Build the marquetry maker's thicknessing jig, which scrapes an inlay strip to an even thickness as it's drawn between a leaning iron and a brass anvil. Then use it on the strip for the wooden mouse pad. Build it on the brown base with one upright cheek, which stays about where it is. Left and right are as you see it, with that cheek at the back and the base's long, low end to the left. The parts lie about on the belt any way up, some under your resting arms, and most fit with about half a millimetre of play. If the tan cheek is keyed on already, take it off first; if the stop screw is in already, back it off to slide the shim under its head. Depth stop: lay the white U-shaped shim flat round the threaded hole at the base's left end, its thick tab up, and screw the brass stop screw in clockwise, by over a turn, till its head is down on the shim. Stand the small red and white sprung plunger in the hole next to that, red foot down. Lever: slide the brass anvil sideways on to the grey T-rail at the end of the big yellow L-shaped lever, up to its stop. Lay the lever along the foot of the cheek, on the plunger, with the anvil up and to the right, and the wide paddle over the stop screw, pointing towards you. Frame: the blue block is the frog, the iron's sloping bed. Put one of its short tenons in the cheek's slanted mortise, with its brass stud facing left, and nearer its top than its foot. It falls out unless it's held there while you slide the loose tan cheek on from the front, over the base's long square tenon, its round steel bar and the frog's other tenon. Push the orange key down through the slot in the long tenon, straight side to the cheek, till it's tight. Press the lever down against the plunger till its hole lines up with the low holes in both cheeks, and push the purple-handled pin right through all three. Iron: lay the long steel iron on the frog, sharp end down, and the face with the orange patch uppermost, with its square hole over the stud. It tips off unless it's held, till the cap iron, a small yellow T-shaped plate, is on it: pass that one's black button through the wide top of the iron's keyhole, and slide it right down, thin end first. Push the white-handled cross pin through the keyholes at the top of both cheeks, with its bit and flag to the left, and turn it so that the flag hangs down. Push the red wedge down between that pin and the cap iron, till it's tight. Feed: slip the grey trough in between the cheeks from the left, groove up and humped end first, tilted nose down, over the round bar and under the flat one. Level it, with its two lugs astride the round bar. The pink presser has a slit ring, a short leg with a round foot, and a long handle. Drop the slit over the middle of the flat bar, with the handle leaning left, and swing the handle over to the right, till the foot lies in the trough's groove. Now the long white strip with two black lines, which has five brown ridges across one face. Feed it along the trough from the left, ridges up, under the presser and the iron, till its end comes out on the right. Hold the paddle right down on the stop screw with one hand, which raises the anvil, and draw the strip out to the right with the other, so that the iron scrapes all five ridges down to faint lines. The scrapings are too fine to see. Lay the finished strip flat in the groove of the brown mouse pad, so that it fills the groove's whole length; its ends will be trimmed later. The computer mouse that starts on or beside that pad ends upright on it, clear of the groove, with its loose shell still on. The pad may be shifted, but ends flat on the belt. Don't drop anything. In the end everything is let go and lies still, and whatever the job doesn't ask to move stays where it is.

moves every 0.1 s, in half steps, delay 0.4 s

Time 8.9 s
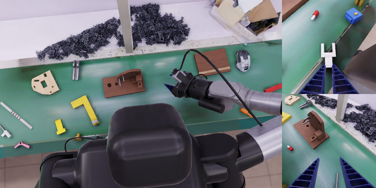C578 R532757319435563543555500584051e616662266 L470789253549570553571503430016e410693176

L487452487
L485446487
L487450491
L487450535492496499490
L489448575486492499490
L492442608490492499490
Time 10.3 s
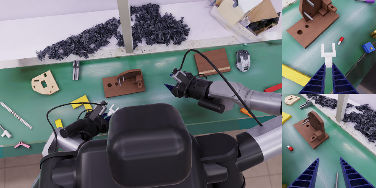C578 R532757319435563543555500584051e616662266 L464765283542579544580490441016e407707195

L503536566513440509490
L512558525520440501490
L510572497524440500490e577502433
L512578479512462499490e535496460
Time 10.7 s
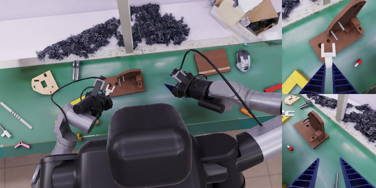C578 R532757319435563543555500584051e616662266 L461763306522582552594496467016e419721215

L513570485506484500490
L501548492502492502490
L505536490e475500514
L502518498e460500523
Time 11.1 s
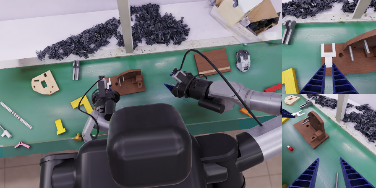C578 R532757319435563543555500584051e616662266 L461773313493572569599500511016e436725210

L500512500
L502506498
L500504496
hold
